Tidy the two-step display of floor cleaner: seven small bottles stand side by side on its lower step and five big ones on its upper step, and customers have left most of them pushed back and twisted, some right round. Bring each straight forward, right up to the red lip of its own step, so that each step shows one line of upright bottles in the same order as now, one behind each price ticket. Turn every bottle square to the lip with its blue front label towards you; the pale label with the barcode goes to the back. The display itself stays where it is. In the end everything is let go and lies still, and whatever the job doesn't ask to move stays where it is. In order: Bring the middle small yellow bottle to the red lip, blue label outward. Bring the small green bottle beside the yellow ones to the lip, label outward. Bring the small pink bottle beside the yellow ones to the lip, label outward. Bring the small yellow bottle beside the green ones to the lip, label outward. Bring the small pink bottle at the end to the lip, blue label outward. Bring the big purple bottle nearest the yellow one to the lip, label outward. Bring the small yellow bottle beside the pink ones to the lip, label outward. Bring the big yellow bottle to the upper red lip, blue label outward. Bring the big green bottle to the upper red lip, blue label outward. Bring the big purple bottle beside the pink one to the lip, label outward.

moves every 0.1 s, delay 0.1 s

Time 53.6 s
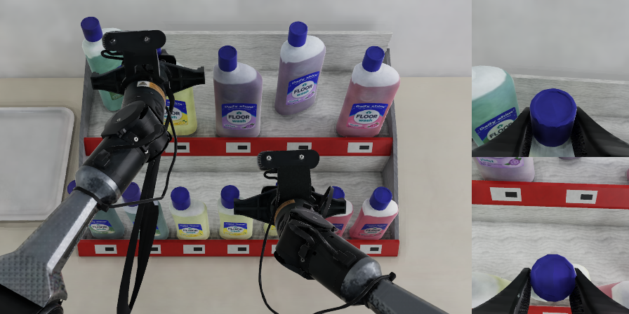C561 R520698342500578563600501498030 L467667390494544589600500507029

R505493497503514499490 L497467490508493498490
R505494500503509499490 L497468493508496498490
R505495502503505499490 L497470495508498499490
R505498503502503498490 L498480497506499500490
R505501502502502498490 L498490497504499501490
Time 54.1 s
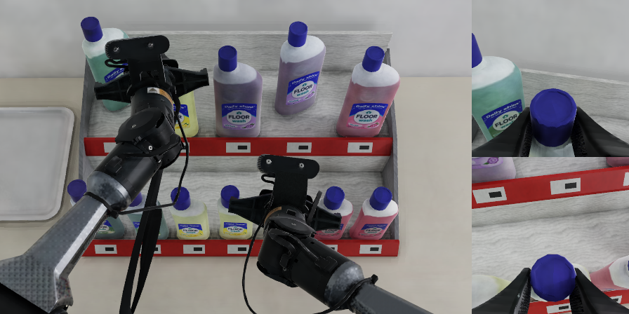C561 R520699340509578562599502484030 L466668387487544589599499515029

R505501502501501497490 L498494497502499501490
R505502501501501497490 L498496498501499501490
R506502501501501497519 L497495498501499501519
R506501501501501497519 L498494498502499501519
R506501501501501497515 L498494498502499501515
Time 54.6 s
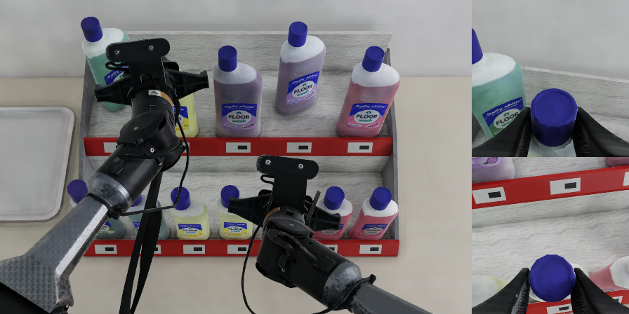C561 R520699341509577563599502483039 L466669387487544589599499515039

R507502500500501497500 L498494498
R506502500500501497500 L498495497
R506502500500501497500 L498495497
R505501500 L498497498
R501494495500501498509 L502493491500500502509
